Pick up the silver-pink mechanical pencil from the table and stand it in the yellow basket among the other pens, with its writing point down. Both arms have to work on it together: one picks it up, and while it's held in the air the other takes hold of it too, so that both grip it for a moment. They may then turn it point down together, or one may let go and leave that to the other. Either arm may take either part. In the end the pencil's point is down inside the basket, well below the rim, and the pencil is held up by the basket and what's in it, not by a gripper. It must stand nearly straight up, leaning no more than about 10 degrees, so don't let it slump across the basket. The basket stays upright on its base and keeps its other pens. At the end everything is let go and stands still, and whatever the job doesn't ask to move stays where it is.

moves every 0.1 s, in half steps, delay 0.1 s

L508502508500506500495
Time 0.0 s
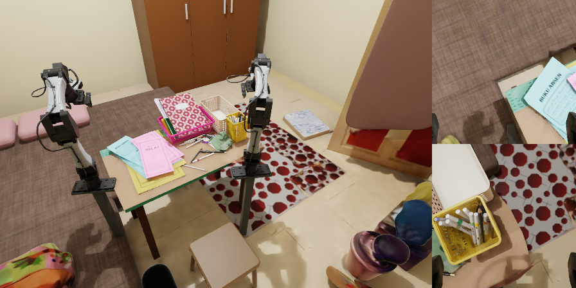C540 R551666546494588546600503509098 L328664521494588548599500512098

L517504516498510499495
L541508537497524501491
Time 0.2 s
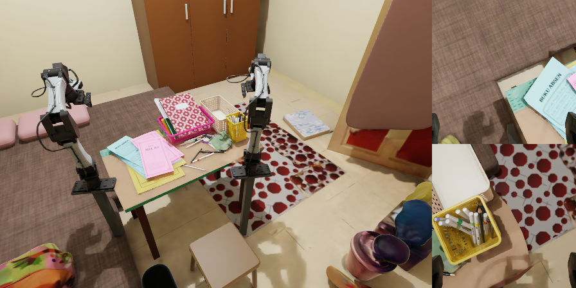C540 R551666546494588546600503509098 L329664521495588547599500511094

L563514555495536502494
L595516573494552504492
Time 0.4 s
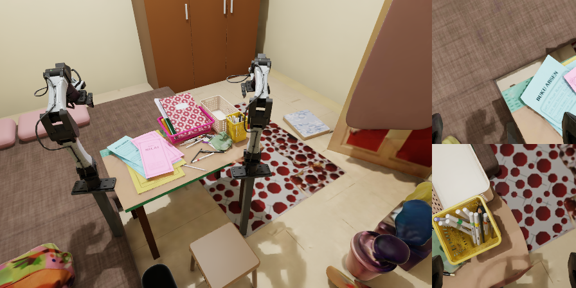C540 R551666546494588546600503509098 L334666525499589545600499503089

L615516582498560506494
L636518578499566506491
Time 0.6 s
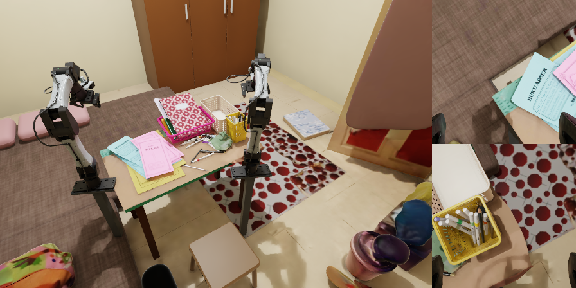C540 R551666546494588546600503509098 L343668531506591541599500487084

L648522570499568506494
L657524556499568506492
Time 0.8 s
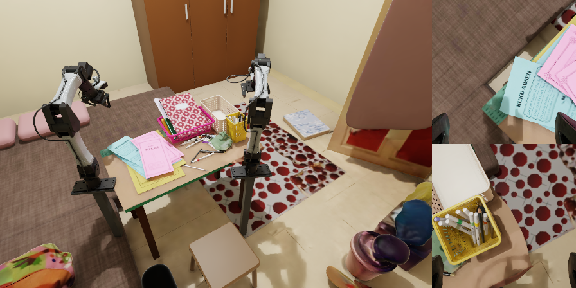C540 R551666546494588546600503509098 L352671535511592539596500473080

L661526545500566504495
L665530527500564504491
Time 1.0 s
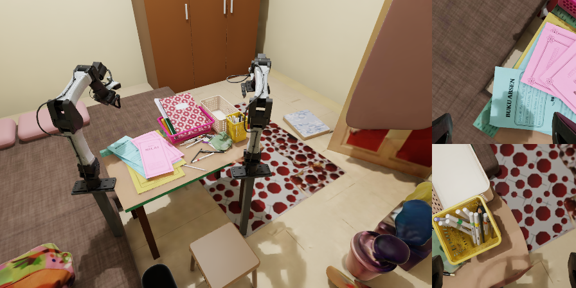C540 R551666546494588546600503509098 L369675540517593533587501451075

L666532514500564504494
L666534497501562503492
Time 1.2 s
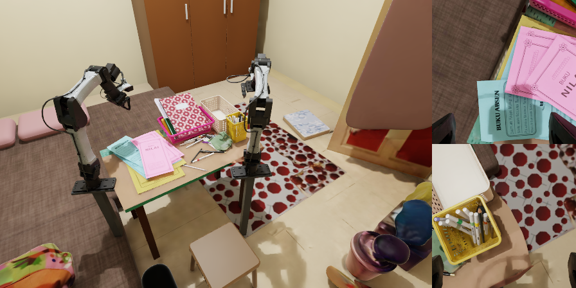C540 R551666546494588546600503509098 L383678541521594528577502437069

L666536488499562502494
L664540472499560502491
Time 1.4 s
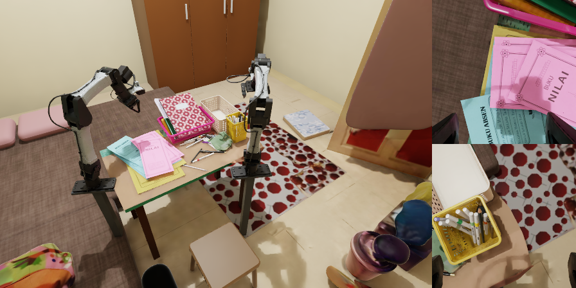C540 R551666546494588546600503509098 L397682539524594523565502424064

L664540462499560502494
L658544446499558502492
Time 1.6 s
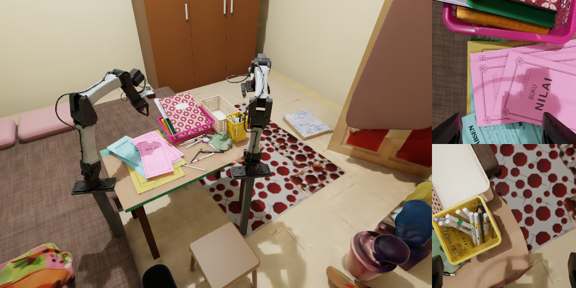C540 R551666546494588546600503509098 L410686536526595518552502415059

L653542437499556502494
L643544426499554502491
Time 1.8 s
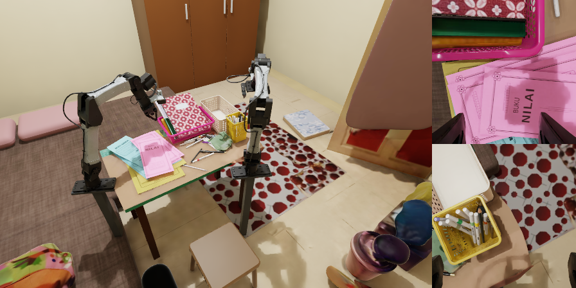C540 R551666546494588546600503509098 L422690530526596513538502408054

L637544419499554502494
L628546409497552501492
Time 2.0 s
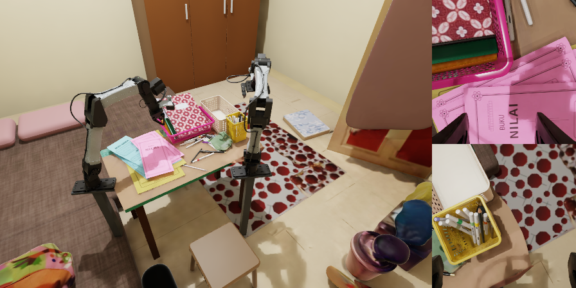C540 R551666546494588546600503509098 L434694523527596509525502403049

L622546402497550501495
L613550394497550503494
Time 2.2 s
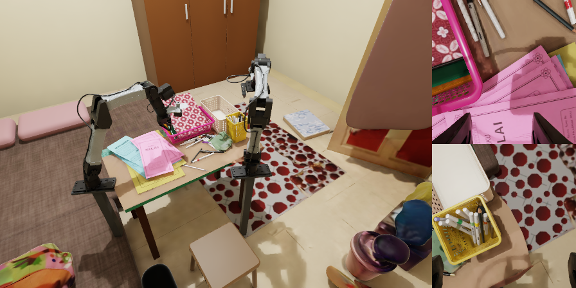C540 R551666546494588546600503509098 L443698515526596505511502401044

L607550387497550503500
L598550383497548501500
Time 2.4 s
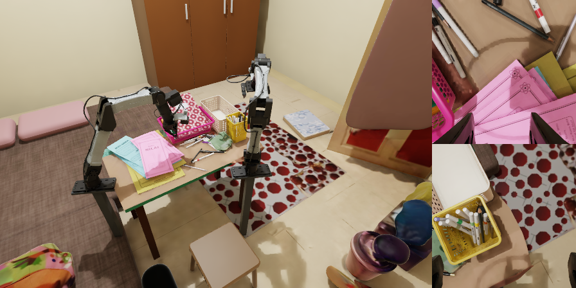C540 R551666546494588546600503509098 L452702506525597501497501400042

L588552381497546501500
L570544393497540501500
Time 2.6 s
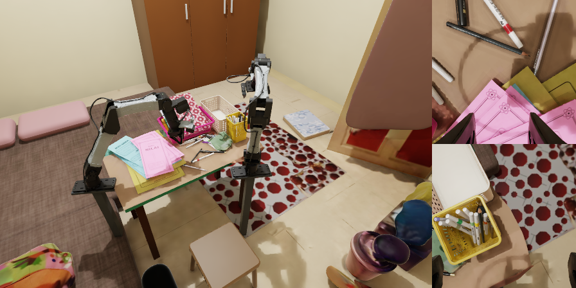C540 R551666546494588546600503509098 L459707496524597497485501401042

L560538406497536501500
L543528436497526501500
